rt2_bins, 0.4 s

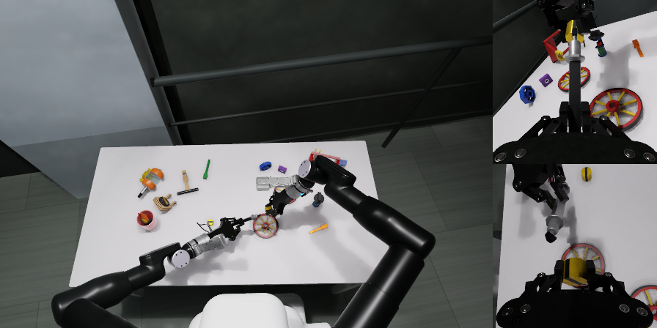R 429 -107 175, -13 51 -85, 98 -6 -18, 25. L 399 4 131, 50 -83 -25, -83 -37 -42, 12. Camera 50 -2 1277, 46 -3 -89, -6 -100 0

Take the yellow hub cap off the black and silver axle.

0 142 117 95 166 117 120 221 128 128 128 128 128 128 255
